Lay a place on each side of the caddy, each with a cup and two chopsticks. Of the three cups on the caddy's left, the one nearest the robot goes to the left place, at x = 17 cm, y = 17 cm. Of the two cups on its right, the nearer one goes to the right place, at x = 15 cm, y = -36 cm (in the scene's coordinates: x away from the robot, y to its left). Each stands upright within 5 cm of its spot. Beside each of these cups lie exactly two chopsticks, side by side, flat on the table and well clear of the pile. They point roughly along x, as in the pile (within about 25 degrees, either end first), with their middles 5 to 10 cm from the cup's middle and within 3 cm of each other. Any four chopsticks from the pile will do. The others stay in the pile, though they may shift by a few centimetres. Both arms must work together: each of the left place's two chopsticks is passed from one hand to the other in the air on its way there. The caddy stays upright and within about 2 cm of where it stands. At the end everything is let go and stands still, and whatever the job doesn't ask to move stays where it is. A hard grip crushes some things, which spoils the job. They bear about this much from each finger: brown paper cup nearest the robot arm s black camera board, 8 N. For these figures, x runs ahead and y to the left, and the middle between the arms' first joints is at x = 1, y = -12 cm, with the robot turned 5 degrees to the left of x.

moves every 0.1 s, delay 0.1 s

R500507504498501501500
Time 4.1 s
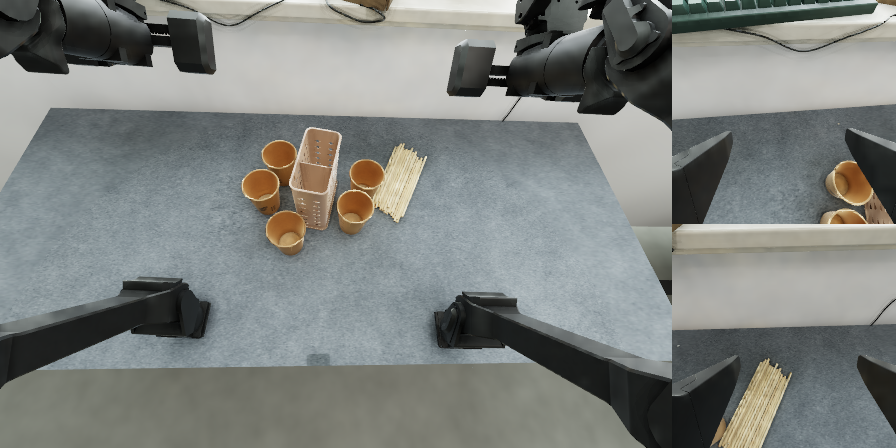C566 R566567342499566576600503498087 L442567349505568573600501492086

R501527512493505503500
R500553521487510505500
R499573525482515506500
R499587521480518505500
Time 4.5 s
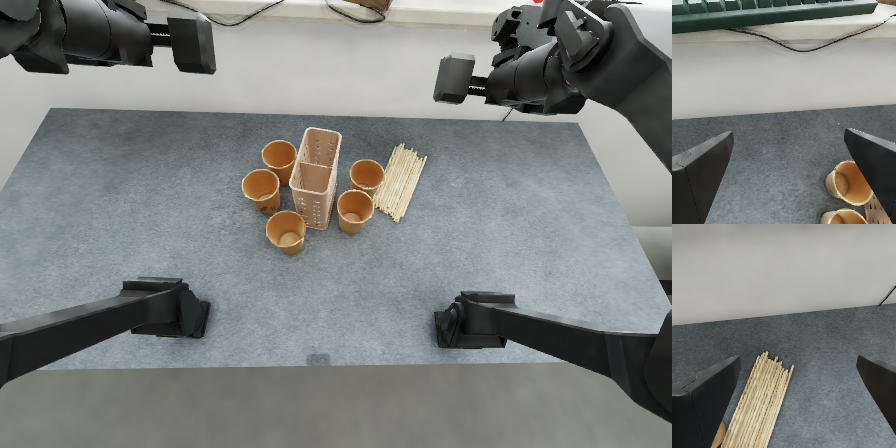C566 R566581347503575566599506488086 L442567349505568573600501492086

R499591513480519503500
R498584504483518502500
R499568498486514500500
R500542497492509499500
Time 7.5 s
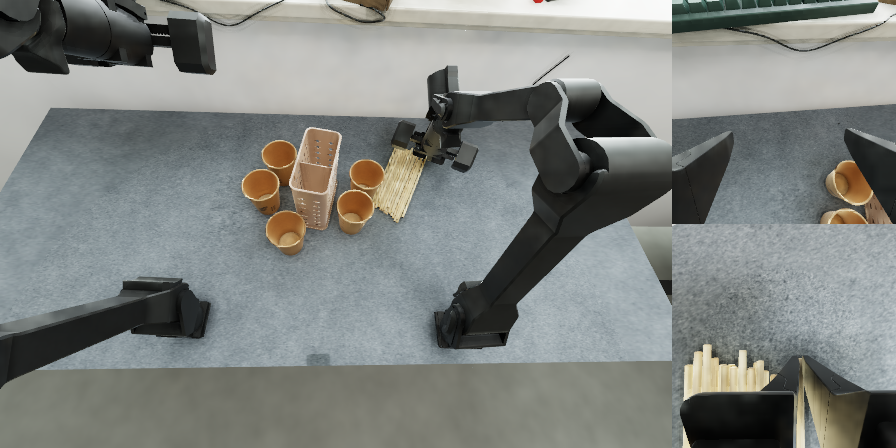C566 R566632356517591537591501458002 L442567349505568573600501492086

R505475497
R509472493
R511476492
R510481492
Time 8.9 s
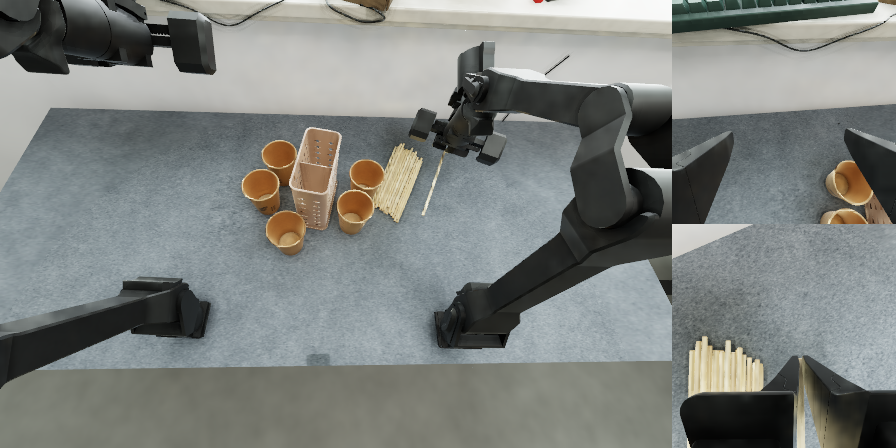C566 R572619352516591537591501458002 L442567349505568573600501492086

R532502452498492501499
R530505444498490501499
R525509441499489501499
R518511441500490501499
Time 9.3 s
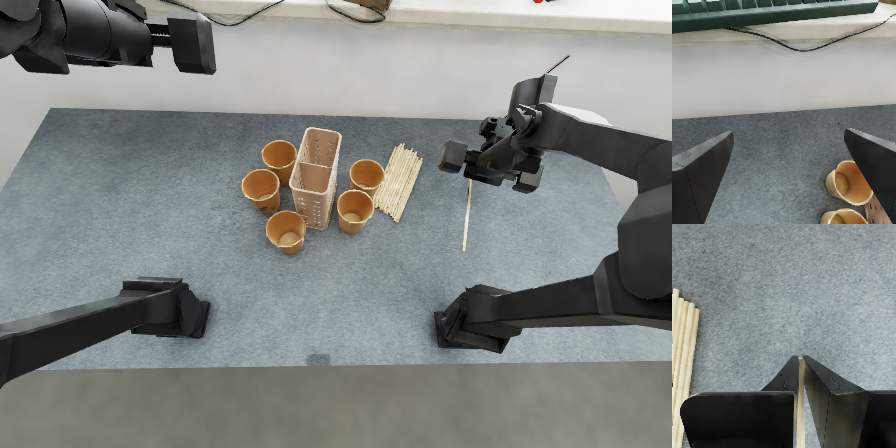C566 R586620330510593536595502470002 L442567349505568573600501492086

R511513444502490500499
R505514452503491499499
R501514461503492499499
R498511472503494499499
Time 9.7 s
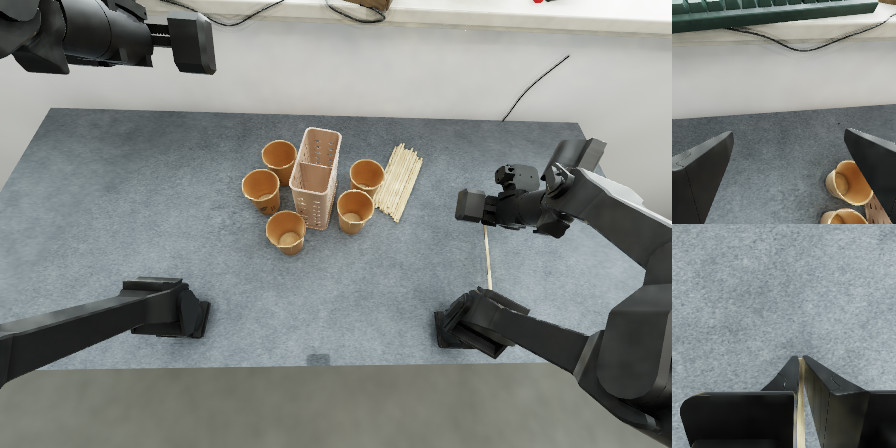C566 R590624311504592539598503482002 L442567349505568573600501492086

R498507483502496500499
R499503494
hold
hold
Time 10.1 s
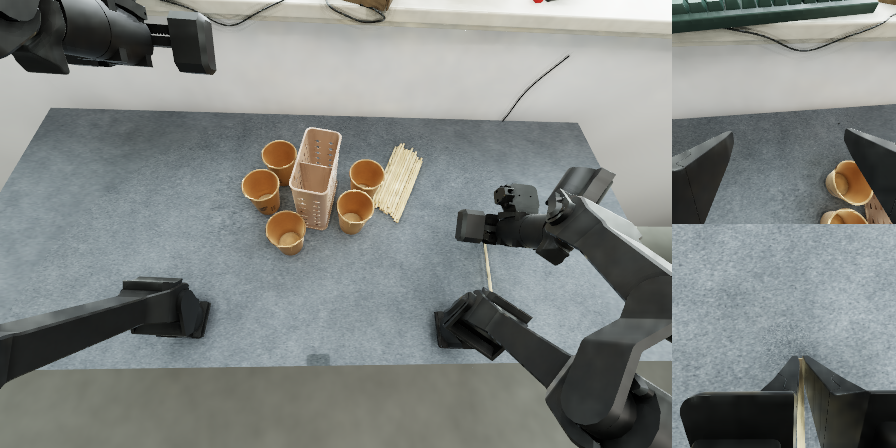C566 R590627303502591542599503488002 L442567349505568573600501492086

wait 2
R500505500
R501509500
R500507500
R500506501
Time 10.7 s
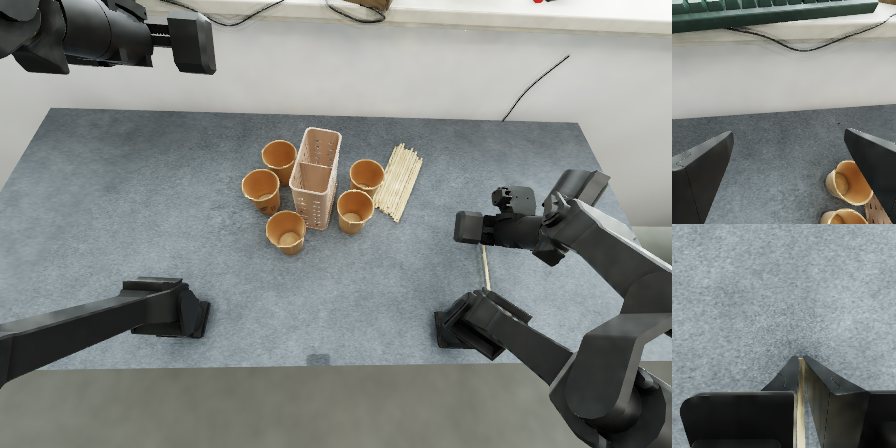C566 R590629304502591542599503488002 L442567349505568573600501492086

R500508501
R500508500
R500504500500500500514
R500501499499500500508
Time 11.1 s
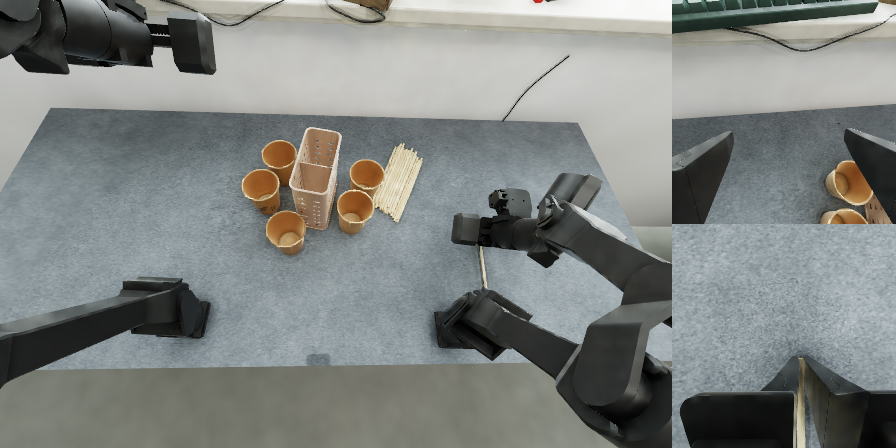C566 R590632304502591542599503488002 L442567349505568573600501492086

R500500500500500500507
R500500500500500500494
R500500500500500500506
hold
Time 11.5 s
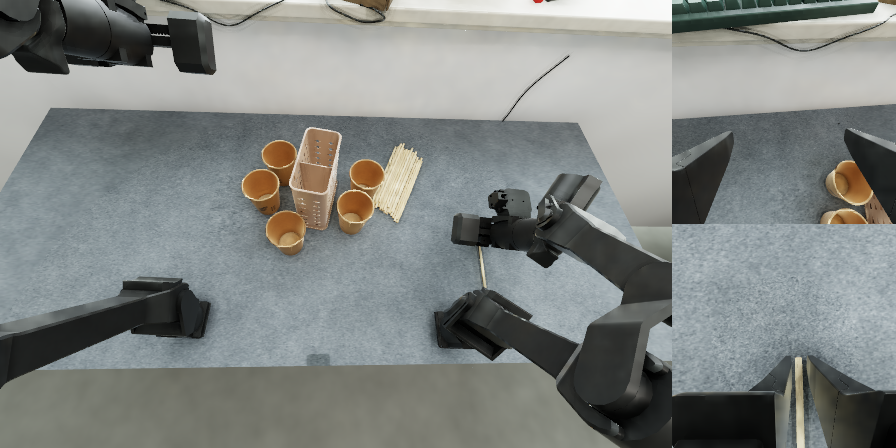C566 R590632304502591542599503488009 L442567349505568573600501492086

hold
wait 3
R500492500
R500485500
R501481500500500500512
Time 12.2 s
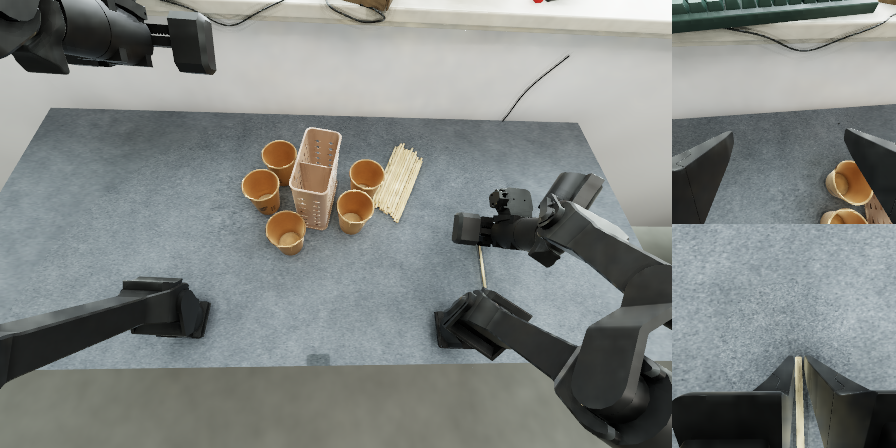C566 R590630304502591542599503488008 L442567349505568573600501492086

R501481501500500500512
R500488501500500499506
R500496500
hold
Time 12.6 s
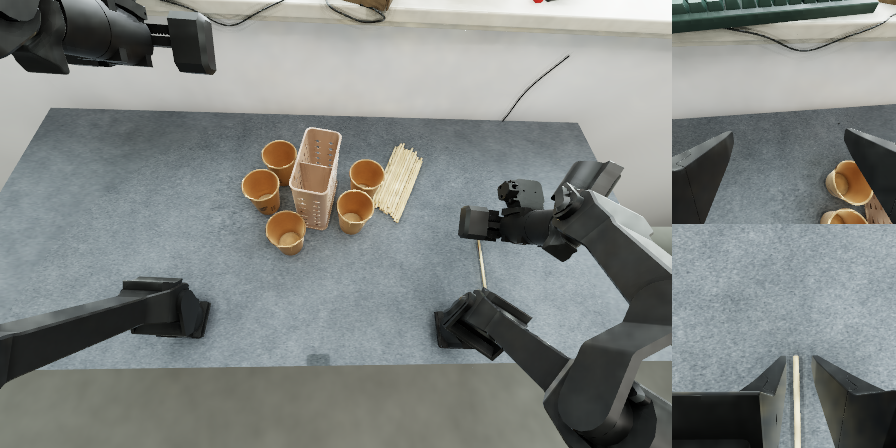C566 R590625304502591541599503488019 L442567349505568573600501492086

hold
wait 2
R500499502
R499498508499502501500
R499495517498504501500
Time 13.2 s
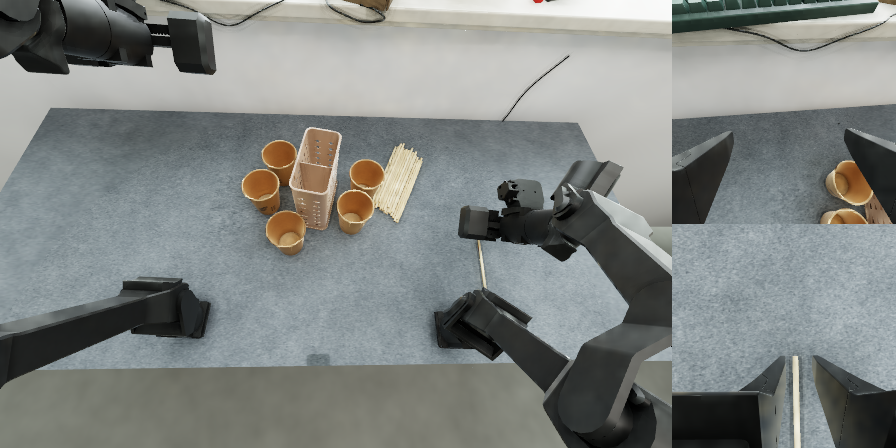C566 R590625304503591541599502488019 L442567349505568573600501492086

R498494526498505501500
R495493534497506501500
R491494540497507501500
R485495546498508500500
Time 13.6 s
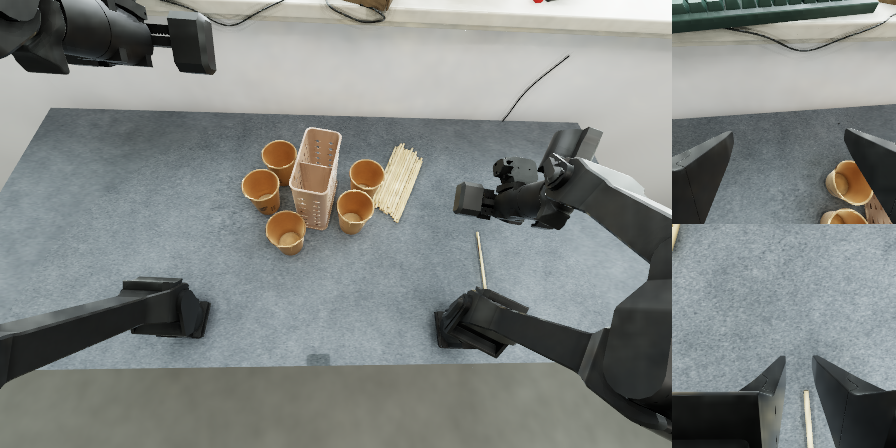C566 R588622316504593537598503481019 L442567349505568573600501492086

R478498550498508499500
R471500552499509499500
R466502551501509499500
R461504547502508499500
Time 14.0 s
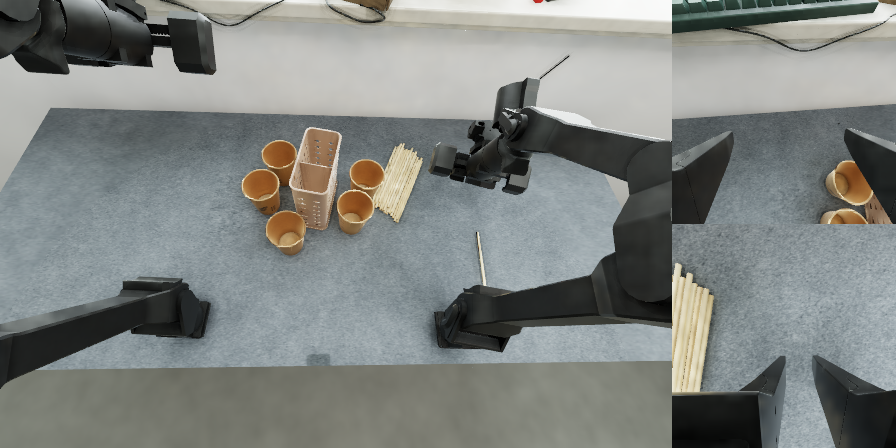C566 R578622335510593534595501470019 L442567349505568573600501492086

R458506542502507498500
R458507536503507499500
R463507528503506499500
R471505520503504500500
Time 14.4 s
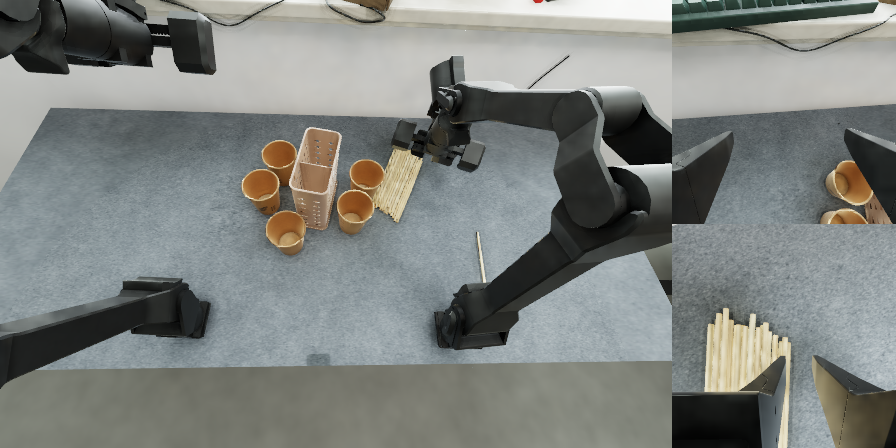C566 R562625351515592536592500461019 L442567349505568573600501492086

R482503512502502500500
R493502505
R499501502
hold
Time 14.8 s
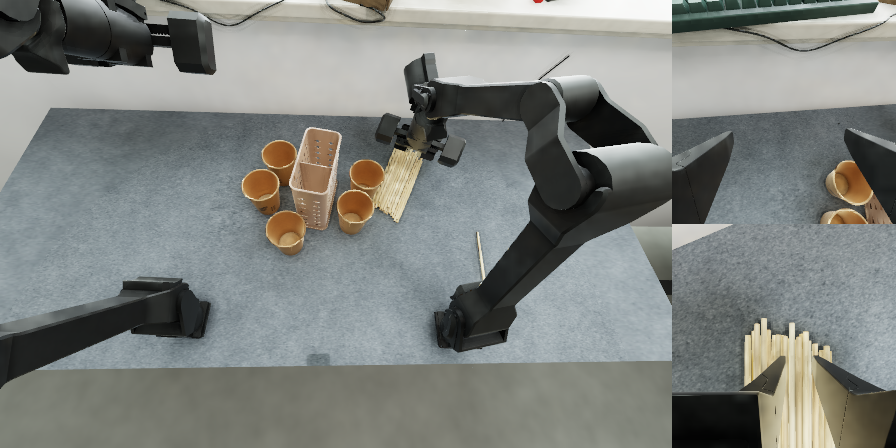C566 R555626355517591538591501458019 L442567349505568573600501492086

hold
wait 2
R501502505500500500490
R504504510500500500490
R505504514
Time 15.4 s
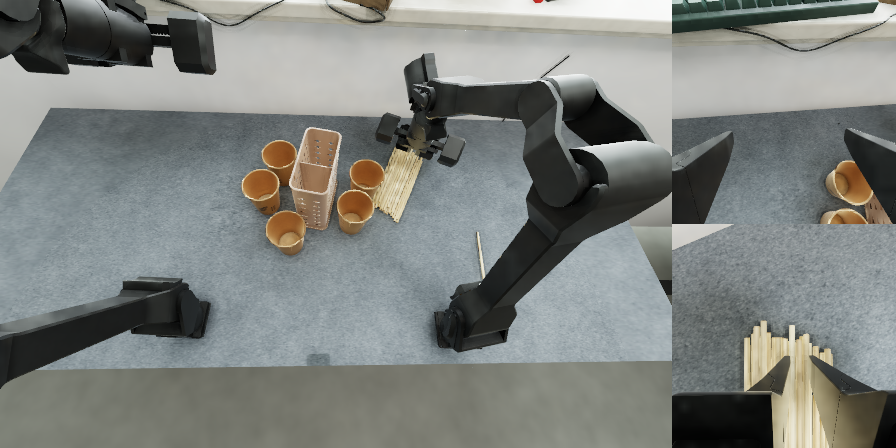C566 R556627356517591538591501458007 L442567349505568573600501492086

R502503509500500500507
R502504509
R503505511
R504506512
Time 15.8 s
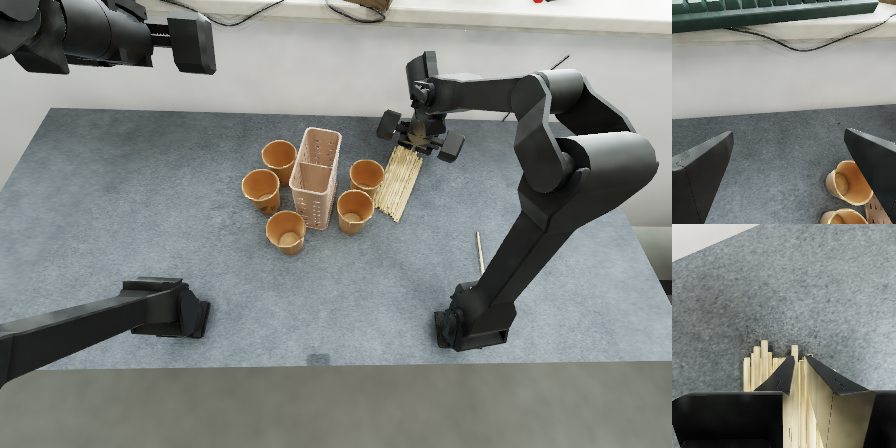C566 R557629360517591537591501458007 L442567349505568573600501492086

R501507506
R498508499
R498506498500500500493
R500502499500500500493
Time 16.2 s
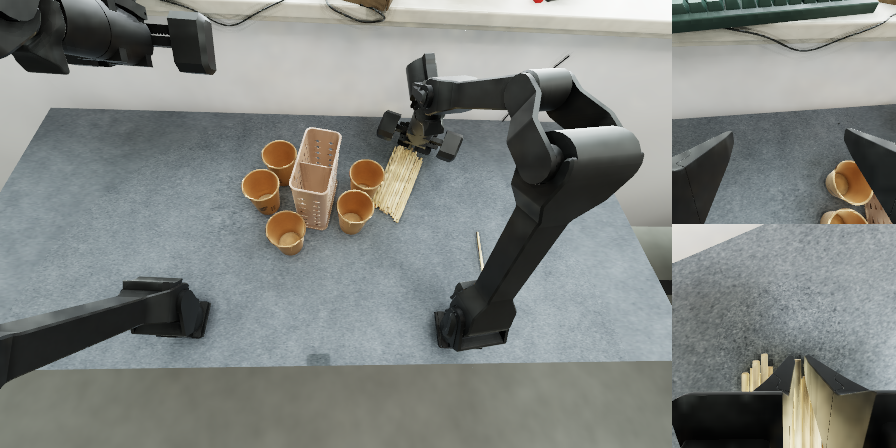C566 R558631362517591538591501458005 L442567349505568573600501492086

hold
hold
hold
R500491499
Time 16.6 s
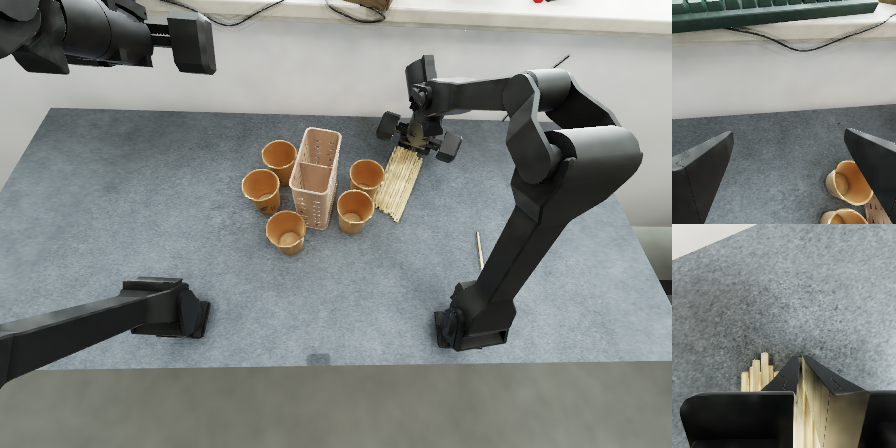C566 R558632362517591538591501458002 L442567349505568573600501492086

R501482498
R510472493
R518468488
R523469483
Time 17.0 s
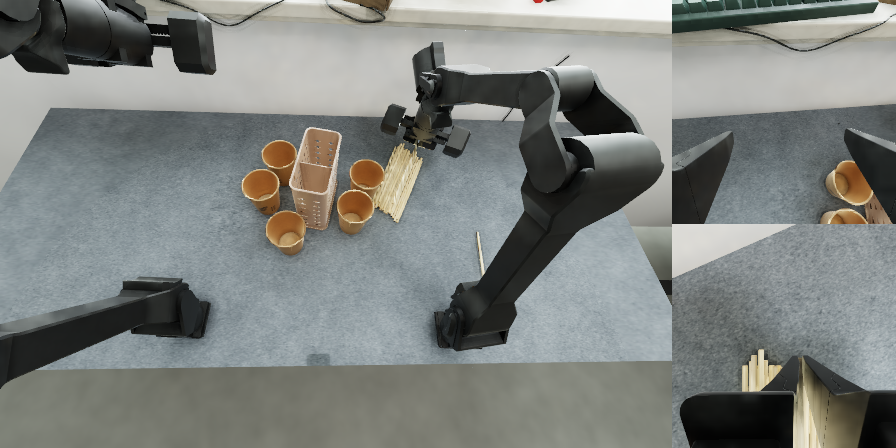C566 R560624360517591538591501458002 L442567349505568573600501492086

R523469483
R519475486
R515481489
R508491494
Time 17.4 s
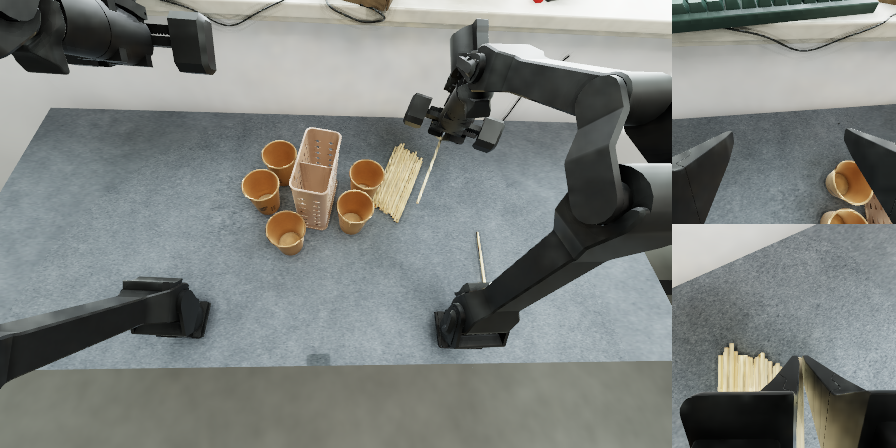C566 R568613355517591538590501457002 L442567349505568573600501492086

R502496498
hold
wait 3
R503500497
R510503488499498500499
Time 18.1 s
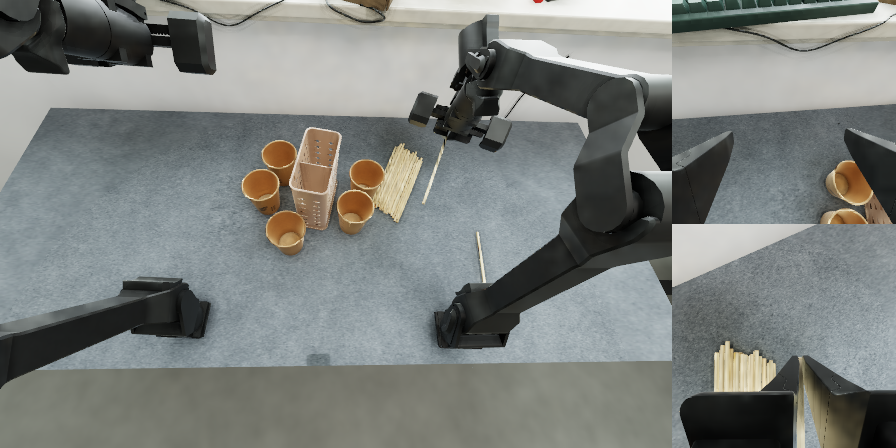C566 R570611353517591538591501458002 L442567349505568573600501492086

R519506475498495500499
R526509463498493500499
R528513453498492501499
R526516447498491501499
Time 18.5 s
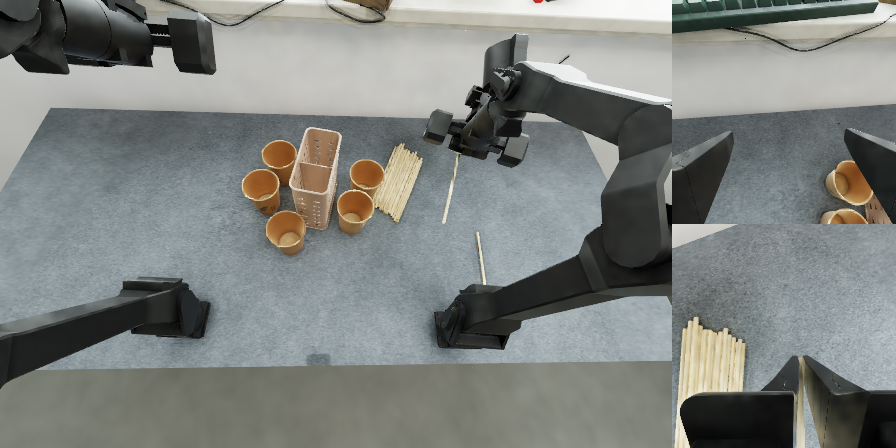C566 R578613342513592537593501464002 L442567349505568573600501492086

R521520443499490501499
R514522442501489501499
R508525445501489500499
R503525452502491499499
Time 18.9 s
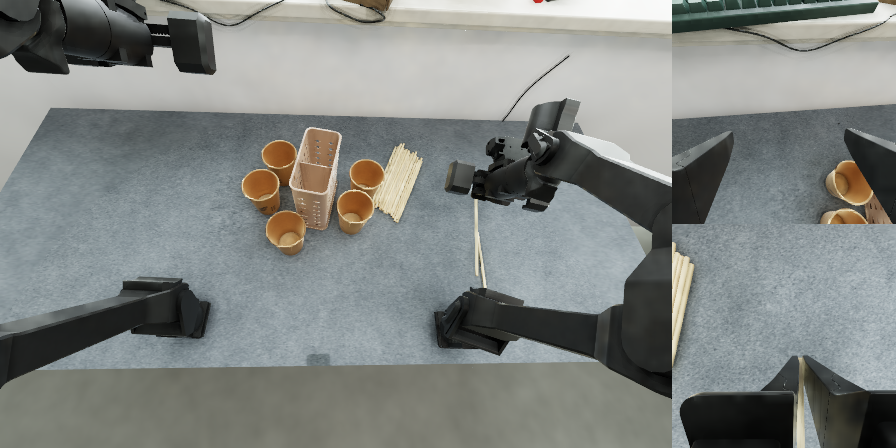C566 R586621319506592538597503477002 L442567349505568573600501492086

R499522461503492499499
R497518471502494500499
R498511483501496500499
R499504494
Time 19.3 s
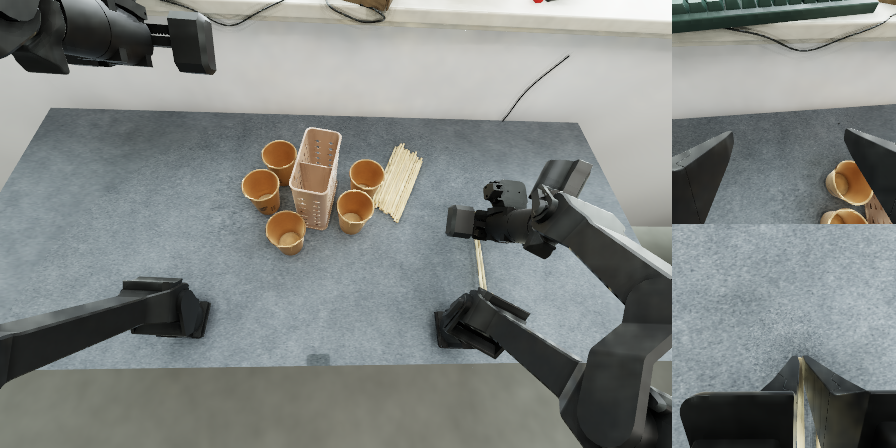C566 R586629305503591541599503487002 L442567349505568573600501492086

hold
hold
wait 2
R501503500
R500507500
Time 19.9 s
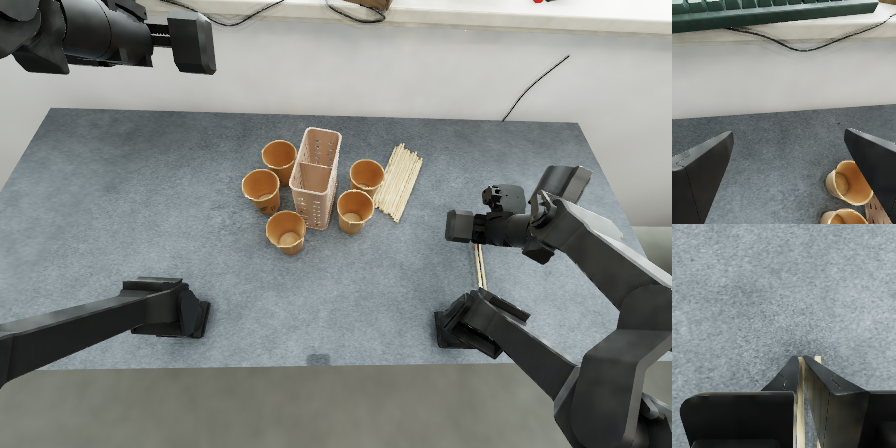C566 R586629304502591541599503488002 L442567349505568573600501492086

R500508500
R500508500
R500505500500500500514
R499502499500500500508
